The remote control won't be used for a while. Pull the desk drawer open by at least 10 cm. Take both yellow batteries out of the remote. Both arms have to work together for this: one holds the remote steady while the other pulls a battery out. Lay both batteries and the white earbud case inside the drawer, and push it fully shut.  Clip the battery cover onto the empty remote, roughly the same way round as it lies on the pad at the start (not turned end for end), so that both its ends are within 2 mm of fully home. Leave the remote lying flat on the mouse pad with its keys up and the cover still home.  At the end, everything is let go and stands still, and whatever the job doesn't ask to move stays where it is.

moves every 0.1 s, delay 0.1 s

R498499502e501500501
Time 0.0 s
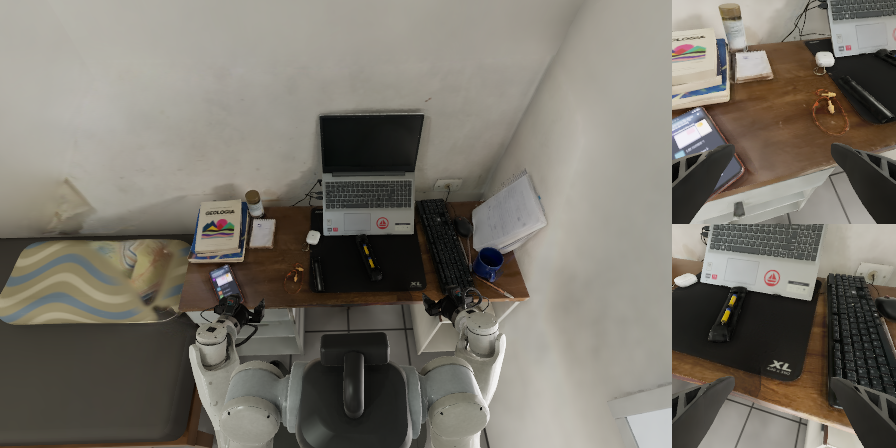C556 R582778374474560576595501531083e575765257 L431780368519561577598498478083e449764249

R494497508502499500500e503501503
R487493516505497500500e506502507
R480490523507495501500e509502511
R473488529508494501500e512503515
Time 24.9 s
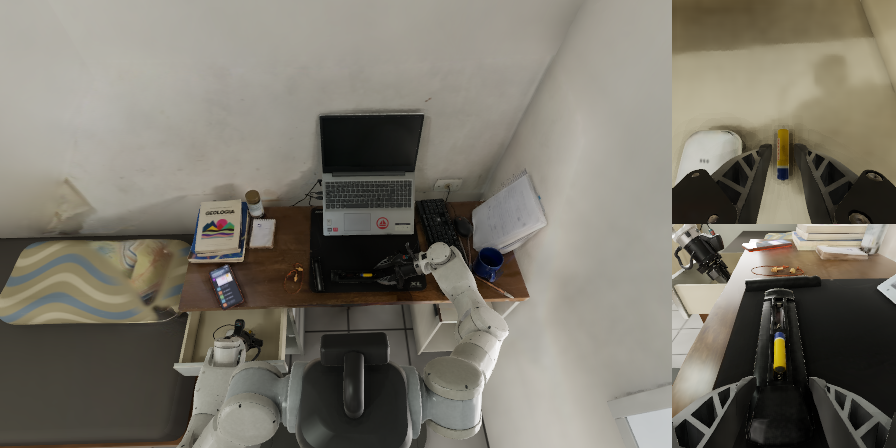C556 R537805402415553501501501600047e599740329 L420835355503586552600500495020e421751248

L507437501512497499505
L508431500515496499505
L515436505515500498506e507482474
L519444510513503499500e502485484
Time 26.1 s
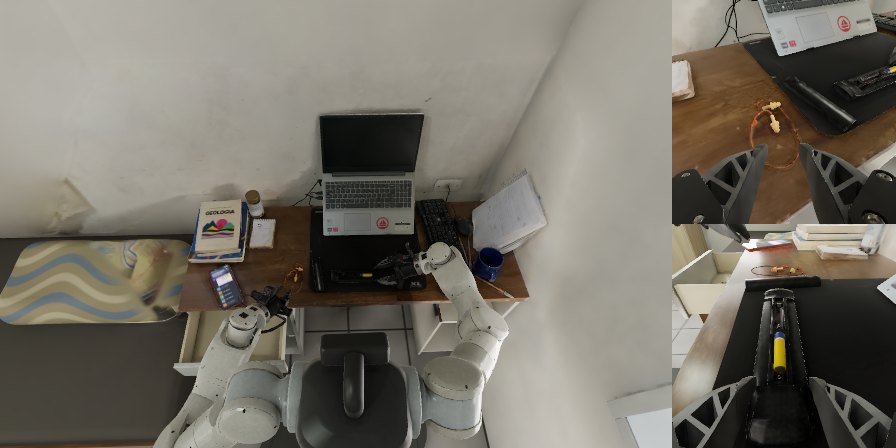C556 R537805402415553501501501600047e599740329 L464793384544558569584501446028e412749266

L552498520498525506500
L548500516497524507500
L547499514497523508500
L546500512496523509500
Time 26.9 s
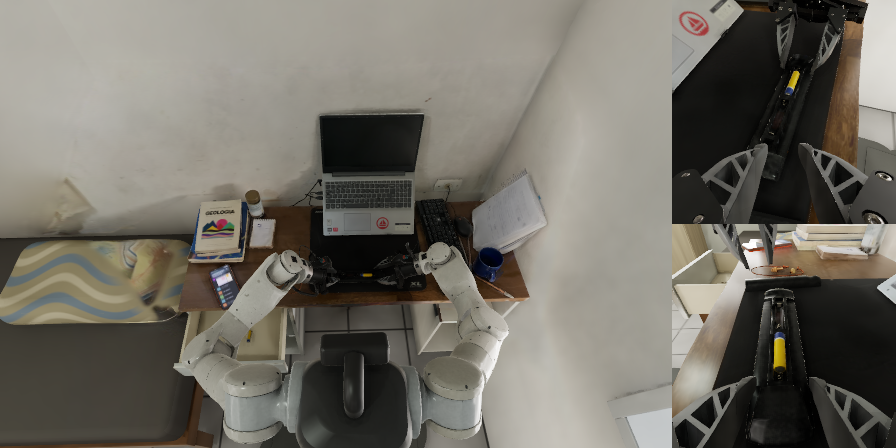C556 R537805402415553501501501600047e599740329 L507793396562576518524503403028e423746317

L545506513497519507500
L542511513497515506500
L528513509498508504500
L516511508
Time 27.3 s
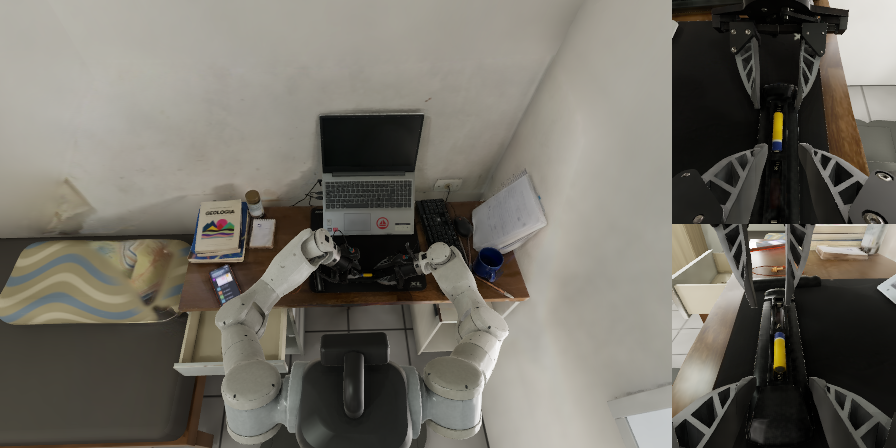C556 R537805402415553501501501600047e599740329 L523795400558581501502500400028e438741334

L505508504
L503502500
hold
hold
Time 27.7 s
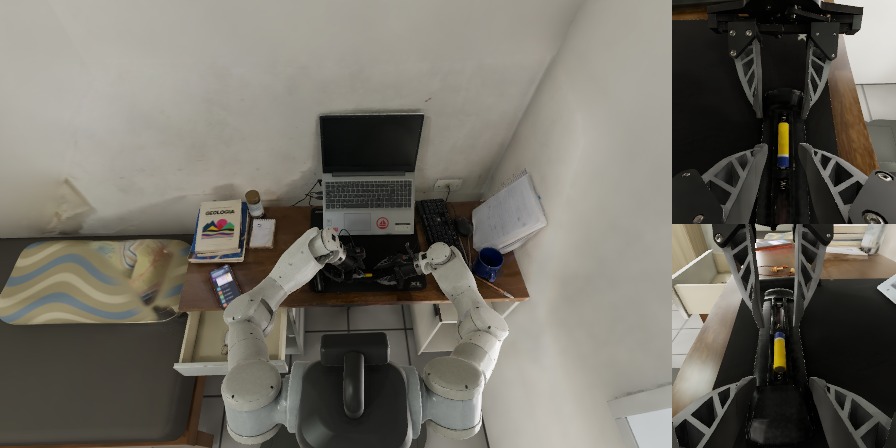C556 R537805402415553501501501600047e599740329 L526798401558582501502500400028e443741336

L503505501500501500492
L506510500500501500492
L506512499500500501492
L505513499
L504512499
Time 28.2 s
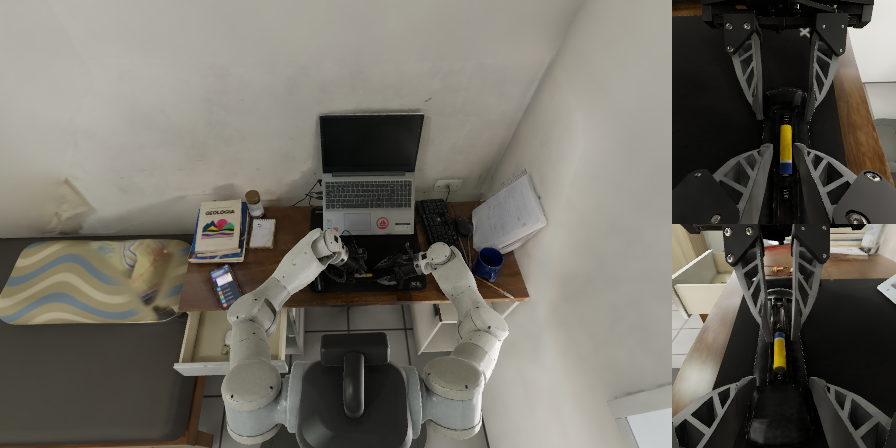C556 R537805402415553501501501600047e599740329 L528802402557582501501500400017e445741337

L502511499
L501507499499500500483
L501503498499500500483
L500501500500500500491
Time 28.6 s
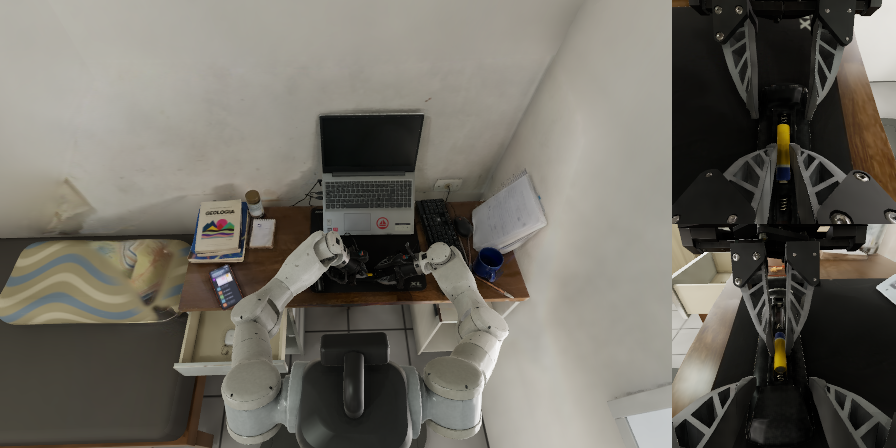C556 R538805402415553501502500600047e599740329 L529804401557582500501500400010e447742336

L500501500500500500491
L500501499500500500491
L500501499
L501496500
L501492500
L499486500500496499491
L498481501500492499491
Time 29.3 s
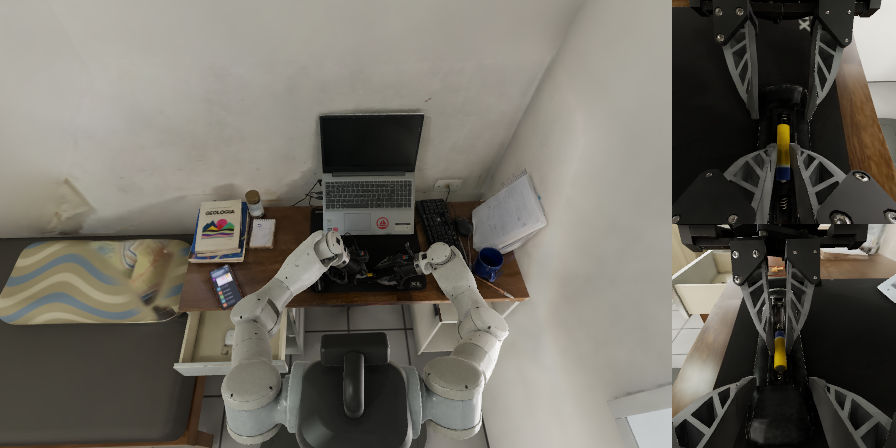C556 R538805402415552501501501600047e599740329 L529803401557582501502500400010e446742336

L490477500501485499491
L484474498501479498491
R500500500501500499514 L470481494502480496491
R500500500500500499505 L461489491503482495491
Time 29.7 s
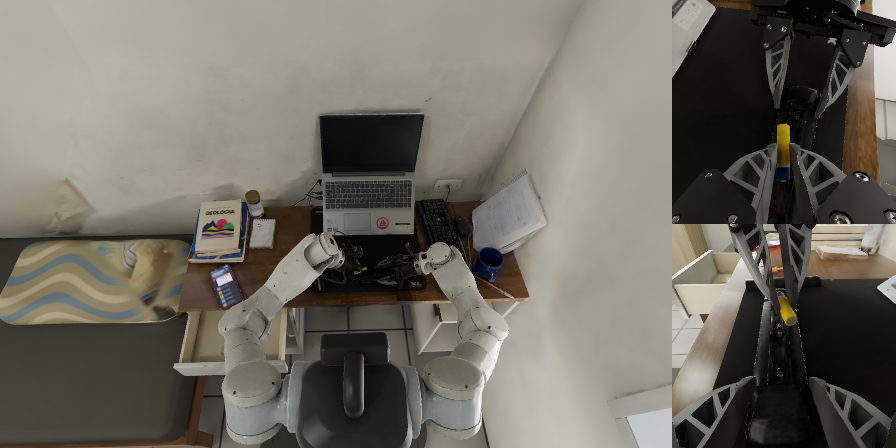C556 R537805402415553501501500600048e599740329 L522795402556581517528501404010e437746328

R500500499500499500512 L446496489503479495491
R500499500500500500508 L440496488504477493491
R499486501500500500505 L435497487504476493491
R499474500 L436497487504476494491
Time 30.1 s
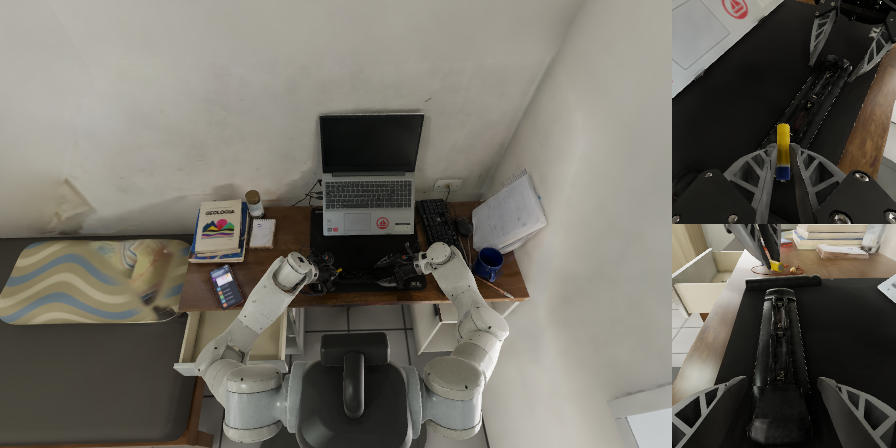C556 R538805402415553501501501600061e600740329 L497794398552576539558502419010e424755306

R493473501500505500500 L436497484504476494491
R487477501500509499500 L436498481504476494491
R475488496499515498500e521496478 L438499474503476496491e495498433
R468495497498522498500e518501476 L442500467502476497491e501493433
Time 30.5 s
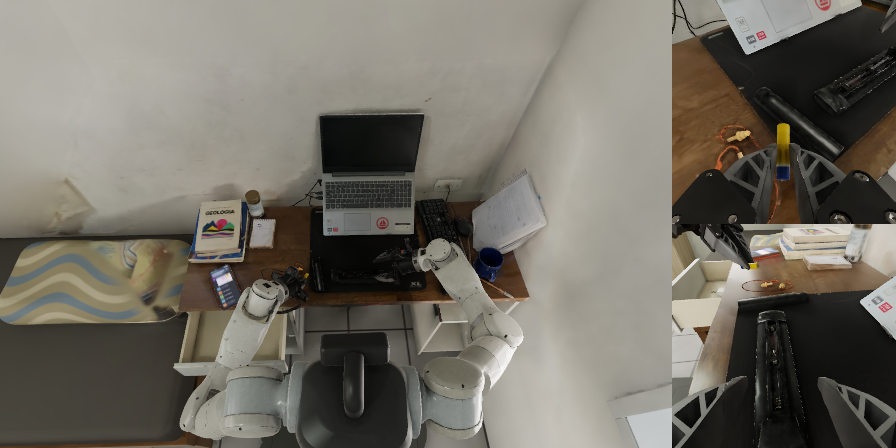C556 R534795404417554511514501599061e606738324 L469794390539569561584501446010e421759277

R464501491497522497500 L447500459501478499491
R464499492497522498500 L451501453500478499491
R464497493497522498496 L453502452500478499491
R464498494497523498500 L454504451499479500491
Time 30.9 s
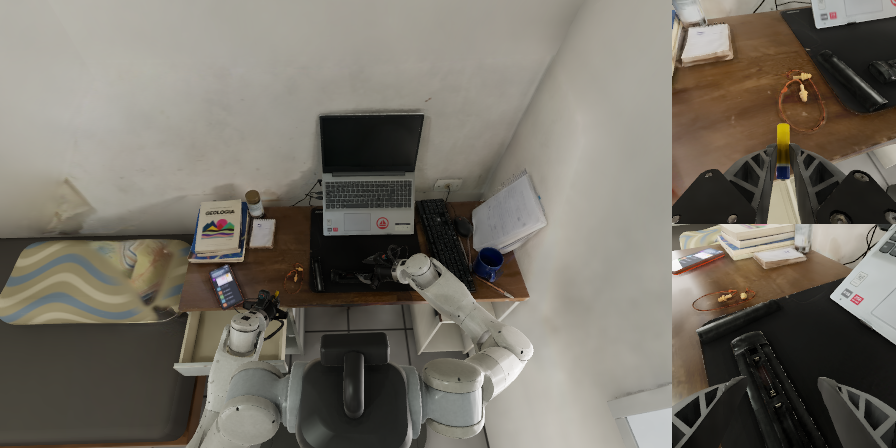C556 R520796403431560541553503585060e608743315 L444795369514568572598500482010e428754247

R463497495498523498500 L461517461497485501491e513478461
R465498495497523498500 L467529472496490501491e502483479
R464498495497524499500 L473548484493497501491
R465498496498524499500 L479561493491502500491
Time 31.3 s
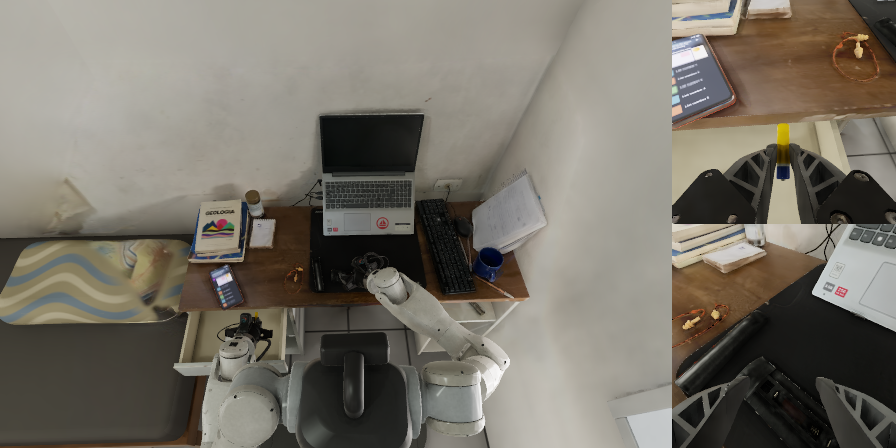C556 R509795402451565559578502563058e596755312 L432805357502571570600500497010e433749235

R464499495497524499494e435529495 L486564499488502501491
R464499496496524499494e431520498 L492562499486501501491
R462504496497521498500 L498547501489501500491
R461508496497519499500 L499536500492501501491
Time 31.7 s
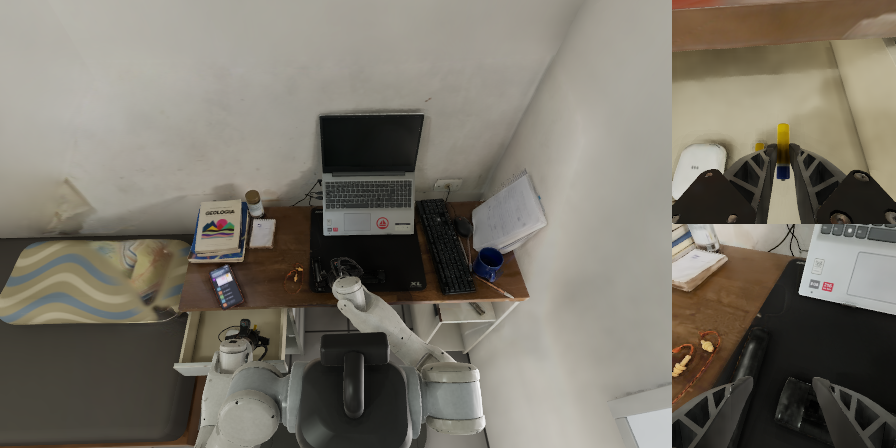C556 R495794401477568570595501530053e570766309 L427830355503582557600500495010e428753244

R471512496498510499500 L500525501495501501491
R480513497499503500500 L500519500
R493508500e498497508 L500509501499500500514
R496501500e503497508 L500503501500500499511e495498503
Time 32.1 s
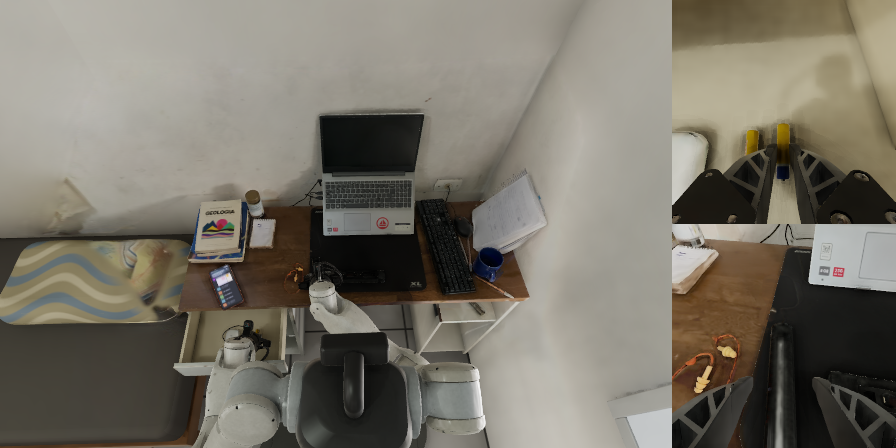C556 R484799399487570570599501517052e554767308 L426841355503586551600500494012e427756249

R501499502 L501499502500500499507e494497502
hold
hold
hold
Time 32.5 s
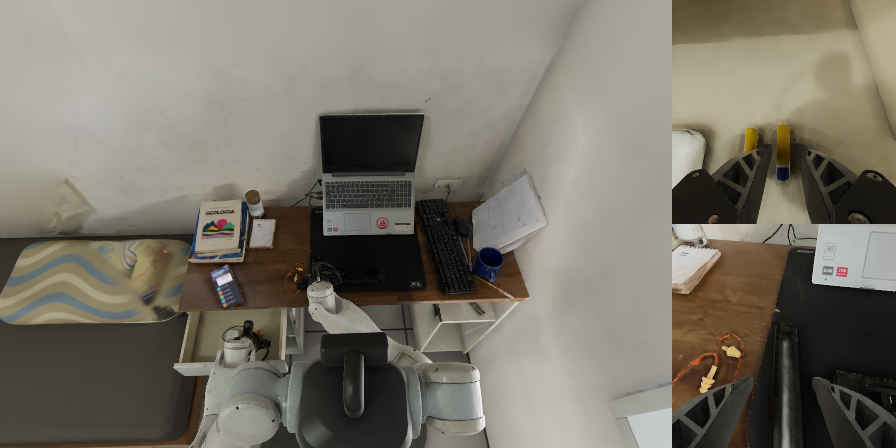C556 R484799400487569571599501517052e554766309 L426841355503586551600500495020e426756250

hold
R502503504500500499493 L500491501
R502507508500500499493 L500482500
R502512510500501500493 L499464499505498500500
R503515510 L499451498509497500500
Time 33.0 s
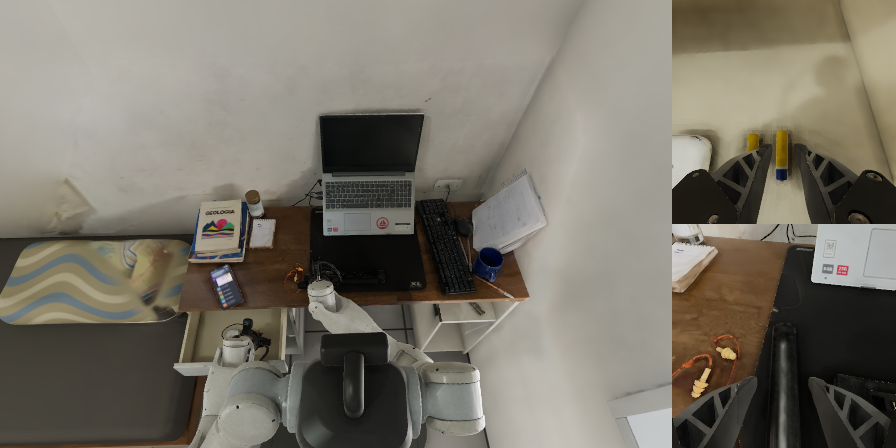C556 R484802402488569571599500516044e554766311 L426833355503585553600500495020e427753246

R502514507 L500442494513495500500
R501511504 L500437491516494500500
R500506501500500500474 L499455474513496499495e512462454
R500502500500500500473 L495472460511498500495e512451453
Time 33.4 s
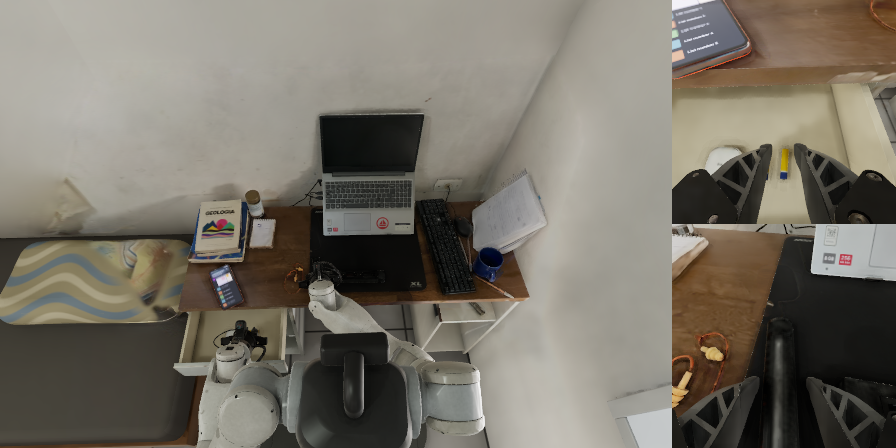C556 R485806404488570571599500516036e554765312 L426812352499574568600500502019e432745232

R500500500500500500487 L493490442508499500490
R500500500500500500489 L492498432506499500492
R500500500500500500489 L491508437504499500489
R500500500500500500489 L492515448504500500494
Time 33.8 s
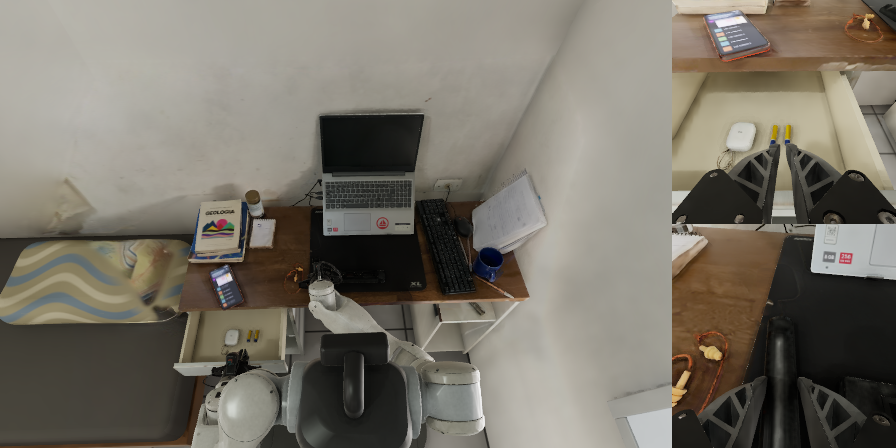C556 R485806404488570571599500516028e554765312 L425807329498564577600499503003e441725216

L494531469e522507496
L497546484500499500500e517530505
L498536498
L499527498
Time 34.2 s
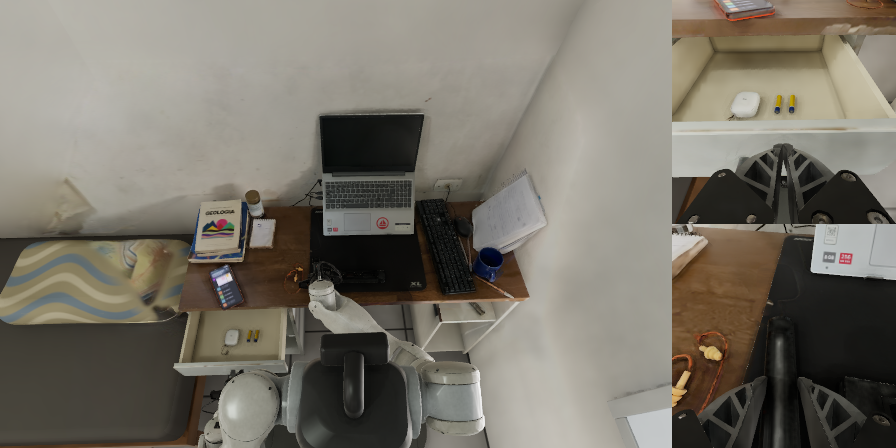C556 R485806404488570571599500516028e554765312 L424819318498561579600500503000e448725214

L500513500
L500504500
hold
hold
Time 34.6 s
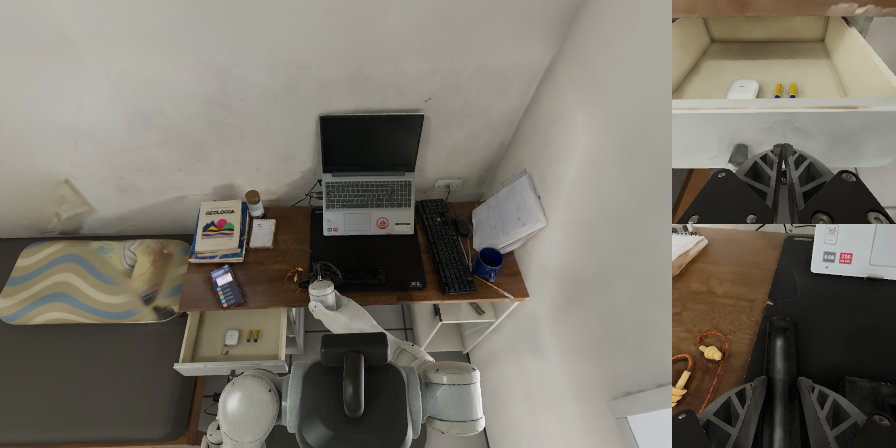C556 R485806404488570571599500516028e554765312 L424824318498561579600500503000e448729216

R500492500 L499500508
R500484500 L499500516
R501476501501497500490 L501499525
R504474501501495500490 L501499531501500500500
R516482504500488501490 L501497541504500500500
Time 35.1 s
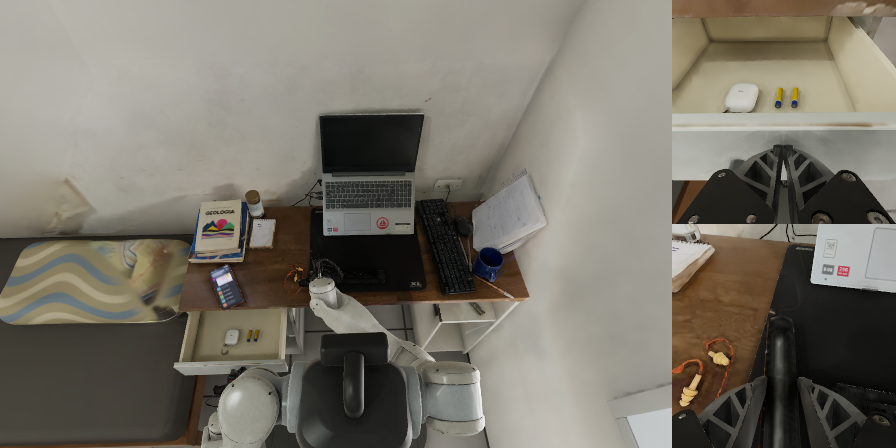C556 R485800404487570570598499519028e557765313 L423825325497562578600500504000e446734218

R524492505500480501490 L501496549505500500500
R534496507501477499490e573479520 L501496556505501500500
R532496505501475500490e575467523 L501496560505501500500
R533496506502475499490 L501496560505500500500
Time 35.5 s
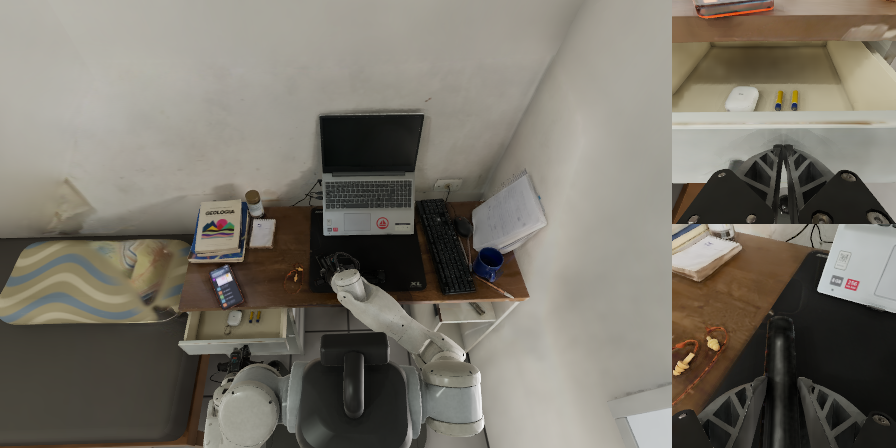C556 R495798405465570562588502548028e578760318 L422825345497558581600500503000e442745227

R532497506502475499490 L501496559505500500500
R532498505501475499490 L501496546504500500500
R535500506501476498490 L501496533
R534501507501476498490 L500499520
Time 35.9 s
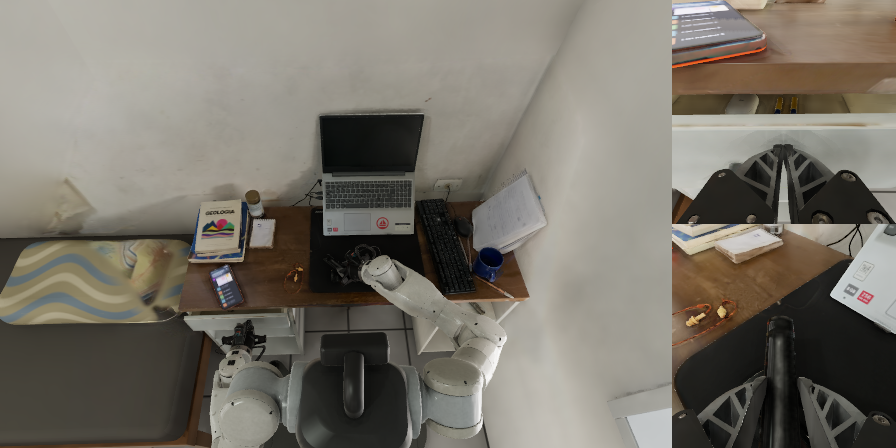C556 R507797406443569545563502578028e599744325 L422824365497554584600500504000e440756240

R534501507501476499490 L500499515
R536501507501476499490 L500499512
R537502507500476498490 L501499511
R535501508500477498490 L500499507
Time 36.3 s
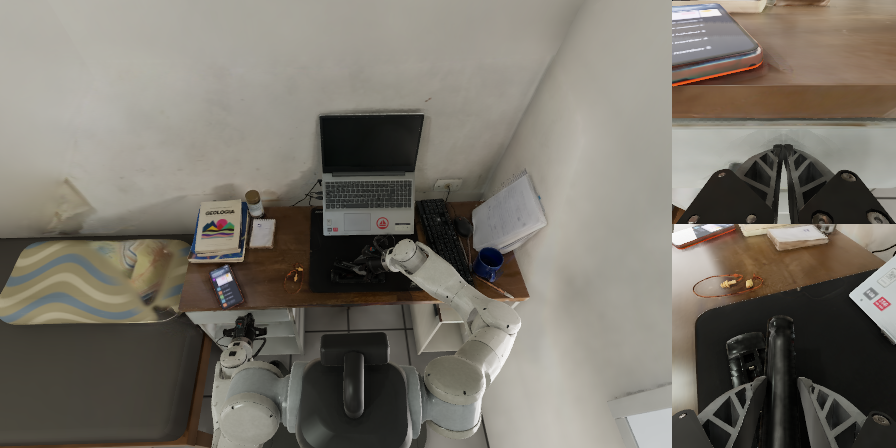C556 R519798407430569520528501596028e604732331 L422824371497554584600500504000e439759245

R532500508501479499490 L500499503
R524501507501486499490 L500497503
R517501506500492499490 L500497503
R506500503500496500490 L500497503
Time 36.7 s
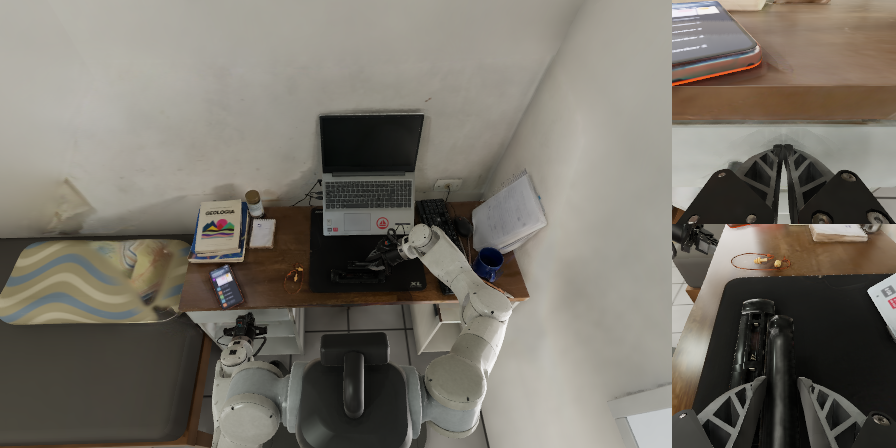C556 R530798409428569501501500600028e599728337 L422825371497554584600500504000e439759246

R502500503 L500497503
L500497503
L500497503
L500497503
L500497503
L500497503
L500497503
L500497503
L500497503
L500497503
L500497503
L500497503
R494500495 L500494496
R487500490 L500492489
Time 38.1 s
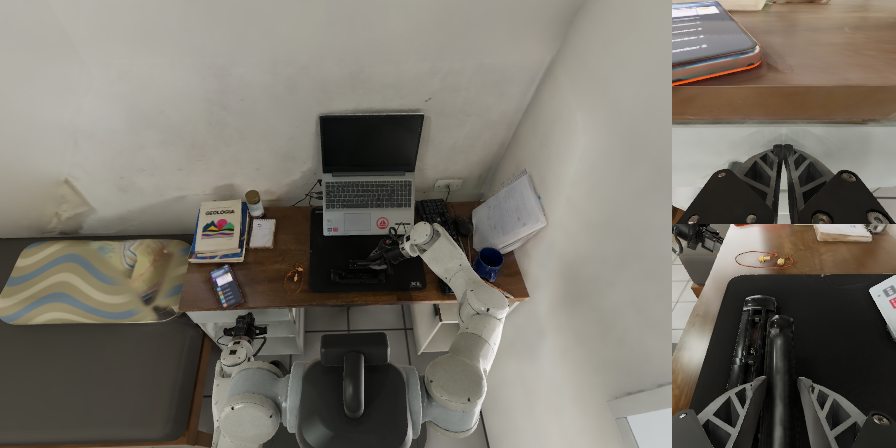C556 R531798410428570500500500600028e598728338 L422824371497554584600500504000e439759245

R479501482 L500485476
R475502478 L500480466
R482507483 L502465476
R491511490 L504453489
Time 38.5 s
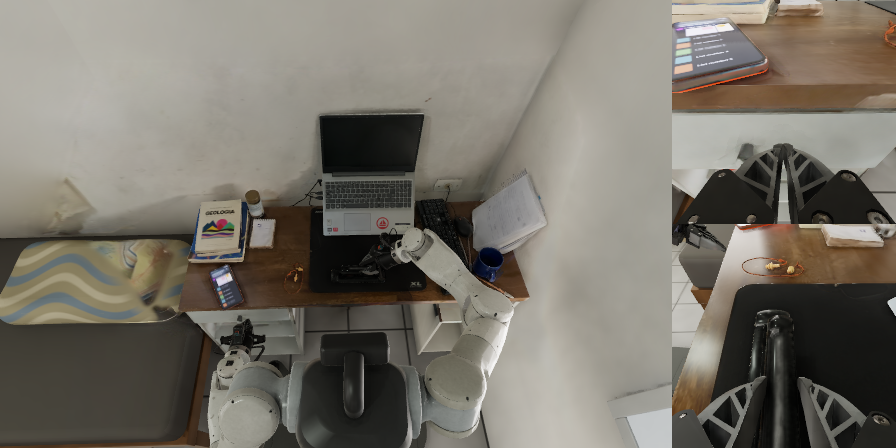C556 R523798404428570500500500600028e600729336 L422817361497554584600500504000e440753236

R498512496 L506446499502502499500
R499511498 L507449502502502499500
R501510499 L514456510502508495522
R501510499 L522462517502515490522
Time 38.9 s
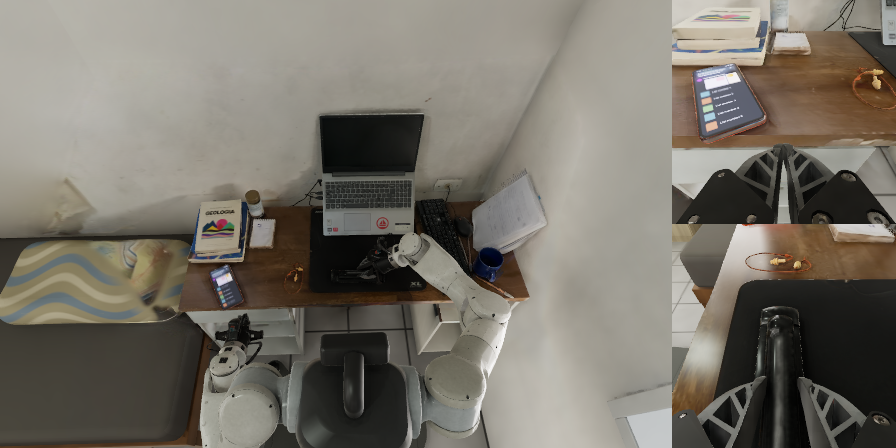C556 R522802402428569500499500600028e599730336 L426797361502553585600497500004e438747231

R501507499 L520471519502516489537
R501505498 L520477519503516489525
R501503499 L512487513501511493535
R501502499 L505493508500506496525
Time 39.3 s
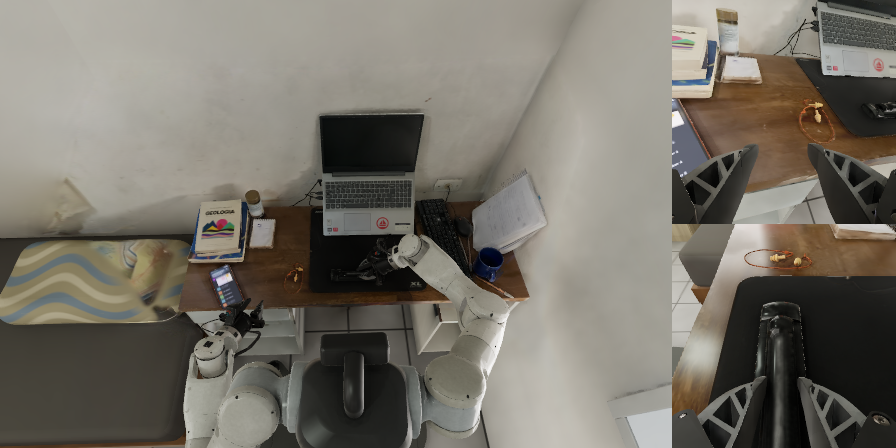C556 R522804402428569500499500600028e599731336 L435785369531547583595481475055e428748237

R501502499 L502497503500502497512
R501502499
R501502499
R501502499
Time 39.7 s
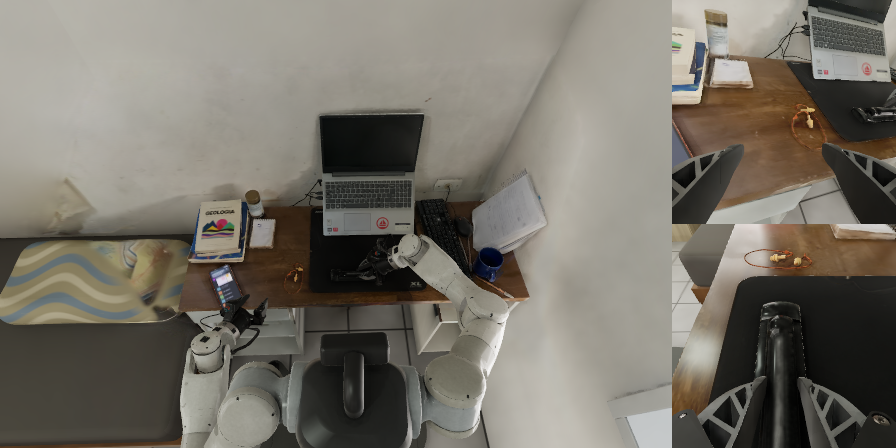C556 R522804402428569500499500600028e599731336 L436785370534546582594479473067e426748239

R501502499
R501502499
R501502499
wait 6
R501495499 L503500501500501499500
R501489499 L506499503500501497500
R499479500499501501490 L514498506499502492500
R496469503499502503490 L520497508499503488500
R492465505495506511490 L525496511499504485500
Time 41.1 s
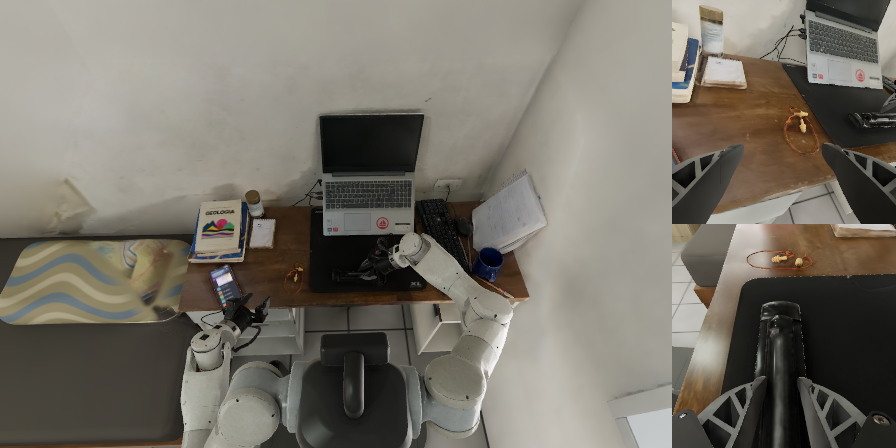C556 R522799401428570499501503600028e601730335 L440784372541542581590469471067e427751242

R490466505491510517490 L529495512498504482500
R492475505489512518490 L530495513498504481500
R492480505488513519490 L529495513498504481500
R492483505488513520490 L529496512498504481500
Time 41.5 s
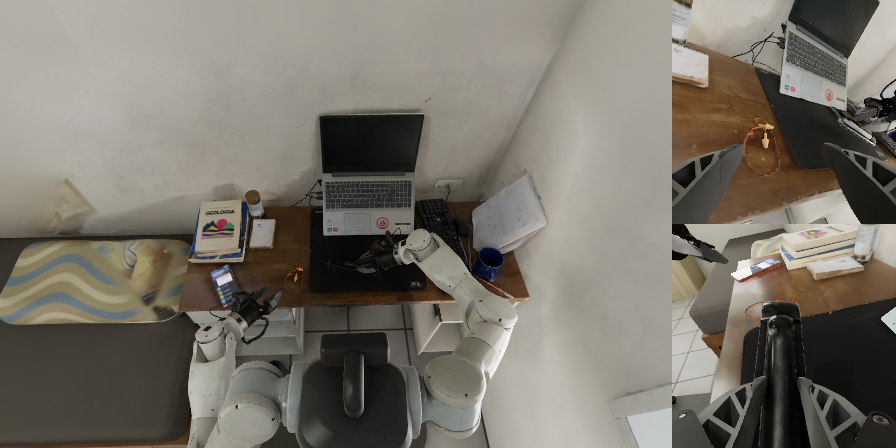C556 R518788402413549502515522596028e602732332 L452781378555530577576444467067e428757250

R493485505488514520490 L529496512498504481500
R492486505487514520490 L528496513497504481500
R492486504487514521490 L528495513498504481500
R492486505487514521490 L529495512498504481500
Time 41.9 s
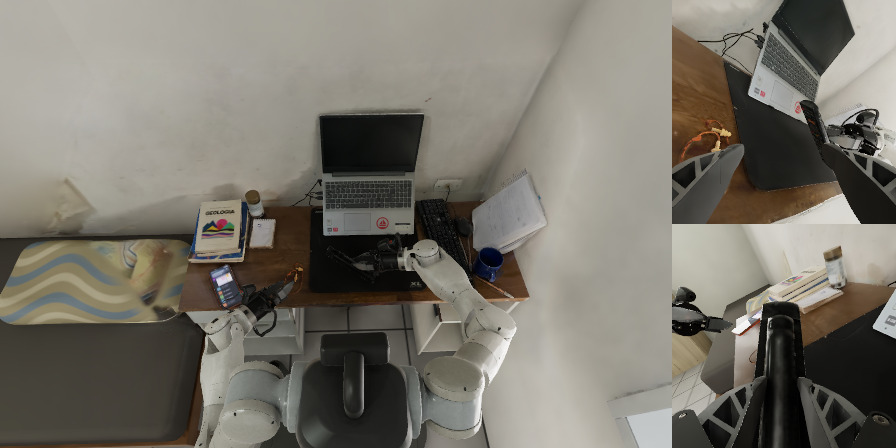C556 R515783404404524514524547585028e602739327 L464779384566514574555424465067e433763258

R491486503487513520490 L529496512497505481500
R490484503487513521490 L529495513498505481500e509509521
R491484503488513521490 L528496513498504481500e509508520
R492485503488514521490 L530496513498504481500
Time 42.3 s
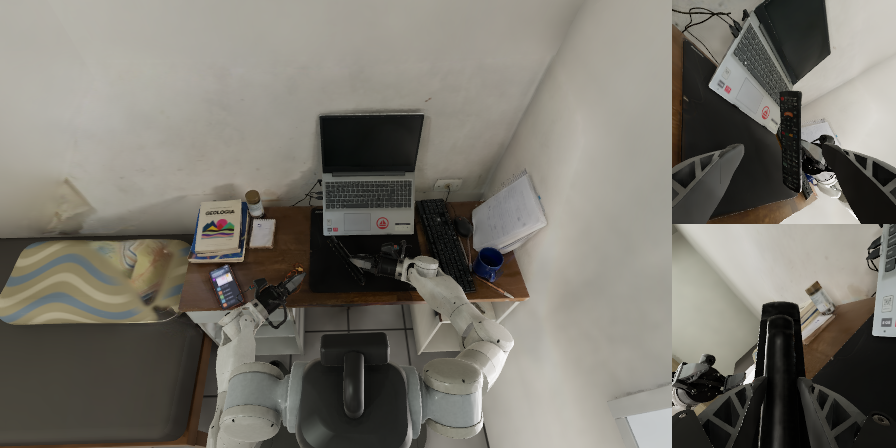C556 R512779405405502531523570568028e601747319 L476776389572496569529411464067e438767267

R492484504487514521490 L532495515498504481500
R491484503487513521490 L536493519498504484500
R492483504488513521490 L539492523498503486500
R492483503489513520490 L534491523499502492500
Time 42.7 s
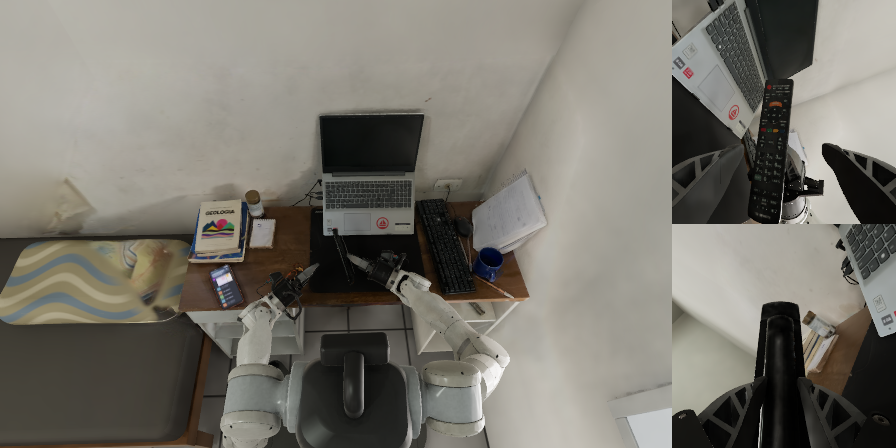C556 R509775407415484551512588547028e599754311 L490773397572478566504406465067e445770277

R493483503489513519490 L528493521e509501522
R494486502492509514490 L518494515e502500515
R497489502496505509490 L513497509
R500491504498503505490 L505499504
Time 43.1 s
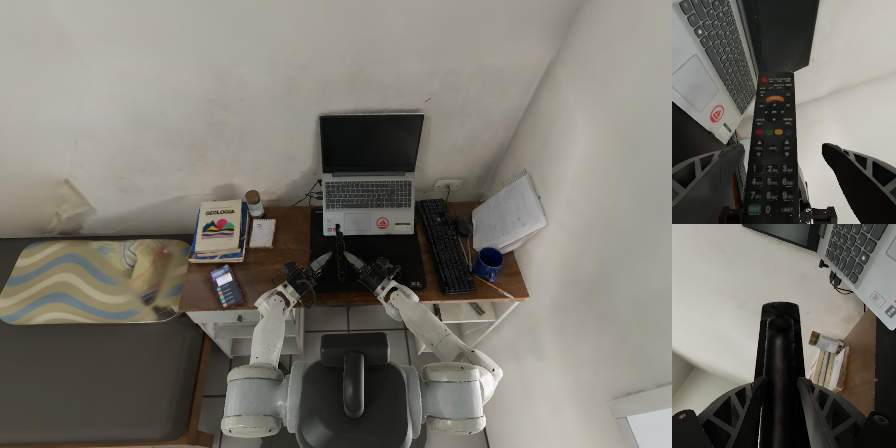C556 R506772407426478563501594534028e596759305 L497771404572477565502406466067e449771284

R501492503 L503499501
R502492503
R502493503
R502494503
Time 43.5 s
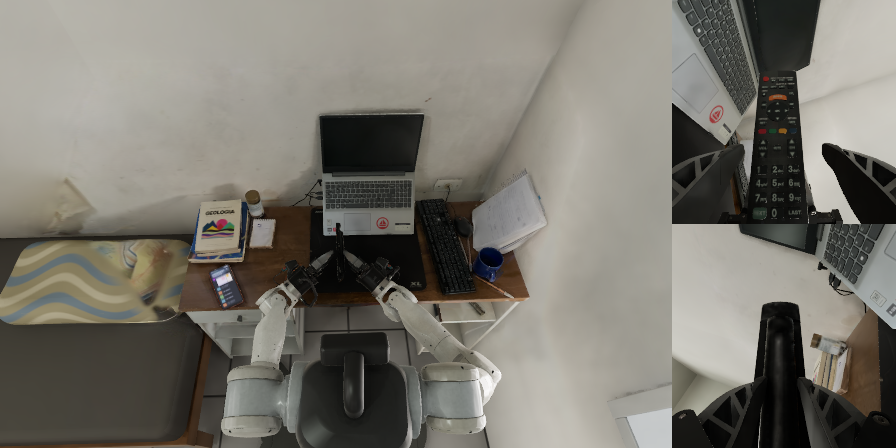C556 R506771407427477565499595533028e595760305 L498771405572477565501406466067e449771285

R502494503
R501495502
R501497501
hold
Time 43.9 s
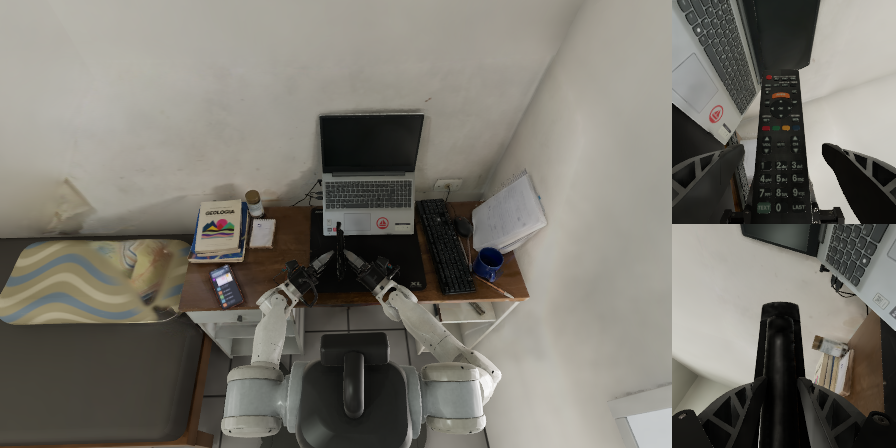C556 R506770408428476565499594533028e595760305 L498771405572477565501406465067e450771285

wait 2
L503499503499500499500
L506498507
L511497511498500499500
L515496514
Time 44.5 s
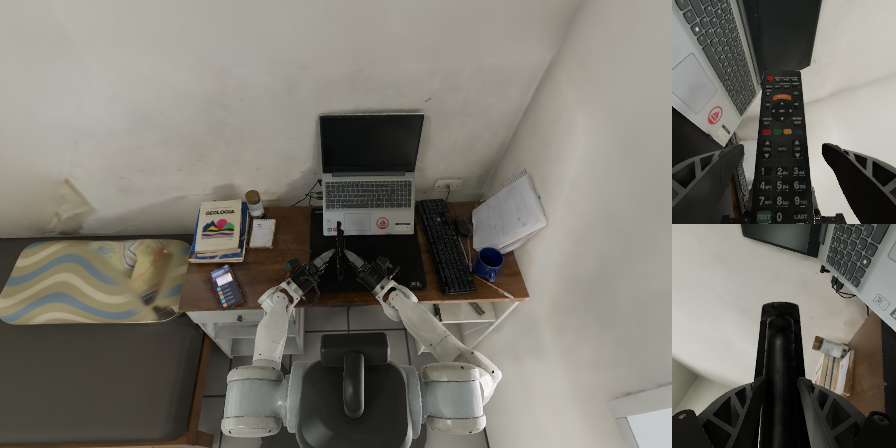C556 R506770408428476565499594533028e595760305 L501770408572478566502406467067e451771287

L514495511499501499494
L509497508500500500494
L504500504500500500467
L502500501500500500470
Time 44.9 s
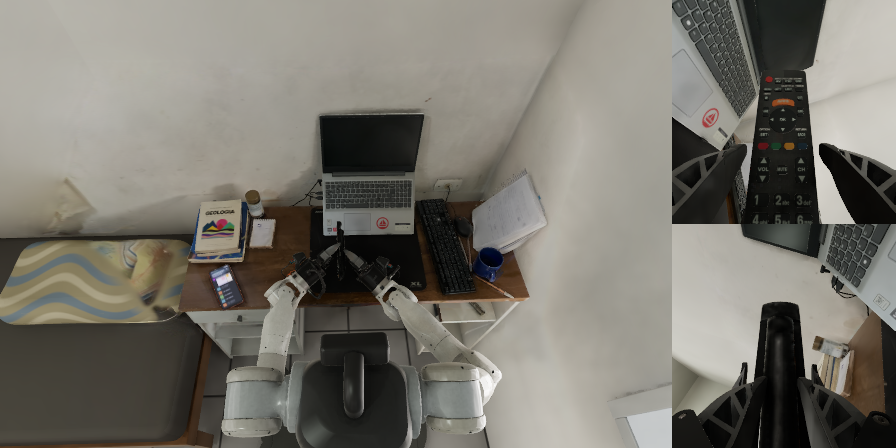C556 R506770408428476565499594533028e595760305 L505769411572478566501405467056e454771291

L501500500500500500484
L500500500500500500486
L500501500500500500486
L500500500500500500486
R500500500500500500518 L500500500
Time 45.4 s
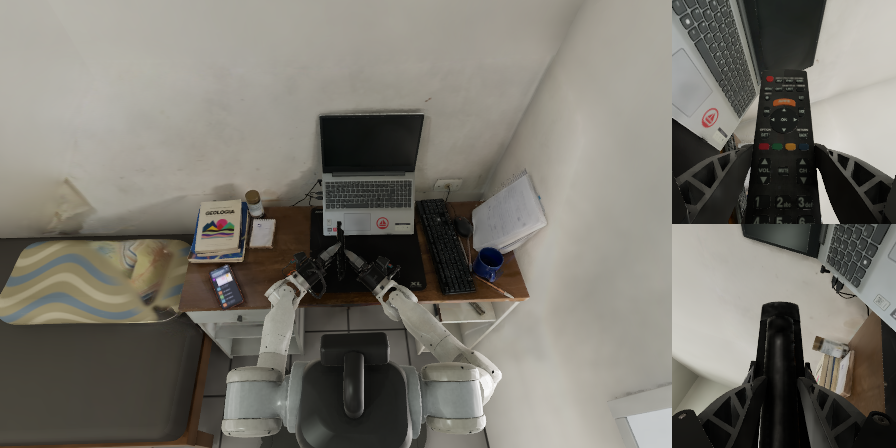C556 R506770408428476565499594533028e595760305 L505769411572478566501405467047e454771291

R500500500500500500518
R503502496500500500512
R507503493
R518507483 L500500500
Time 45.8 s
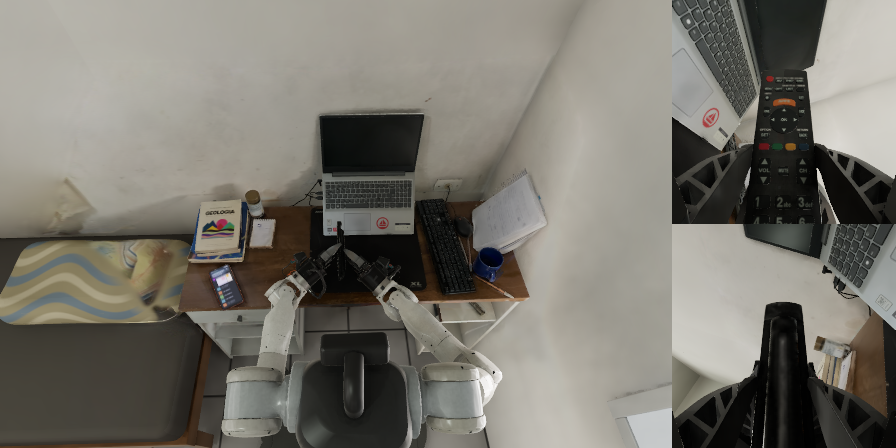C556 R508770407428476565498594534045e598758302 L505769411572478566501405468047e453771291

R528508475 L501501499500501501490
R540504468 L503505499503503508490
R548496465 L504508500505505514490
R546492468 L504509500507507518490
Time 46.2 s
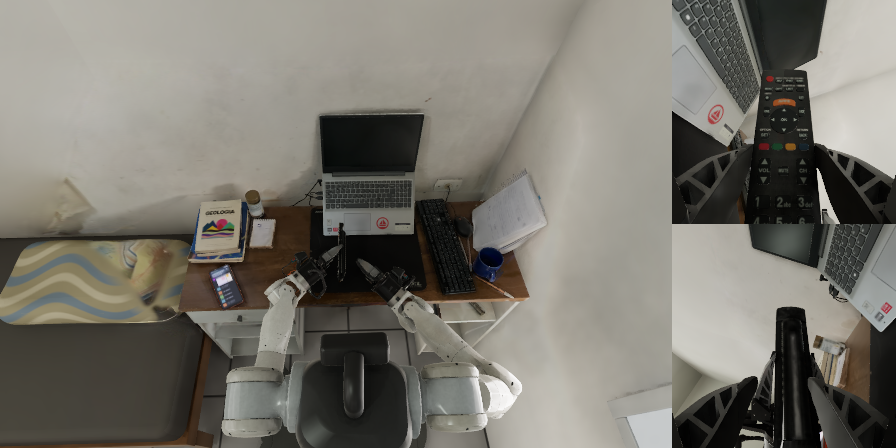C556 R521770397428475565498594534045e606754295 L506771411576483563508407465047e451770293

R539491472 L506511499509509521490
R526494480 L505512500509509522490
R516498488 L505512500508508523490
R507500494 L505511500509508523490
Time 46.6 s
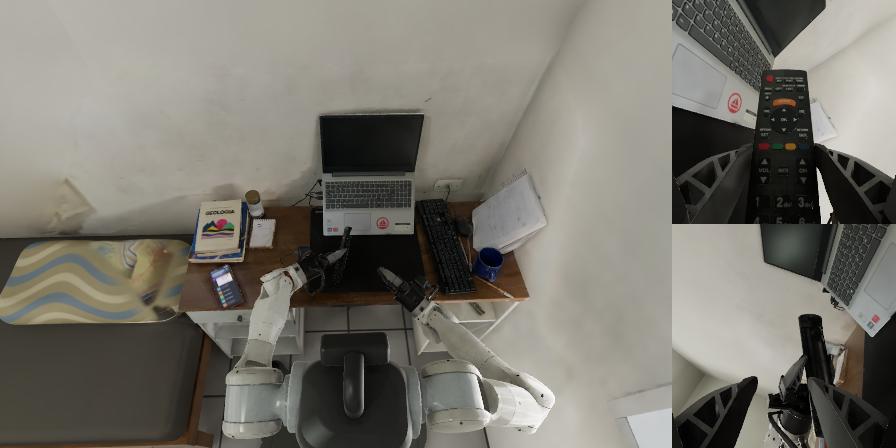C556 R536766388428475565498594534045e617744287 L508777411585503552532418453047e442767299

R502501498 L506509499509509522490
R499501499 L506509499509509522490
L506510499509509522490
R500502499 L505510500509509523490
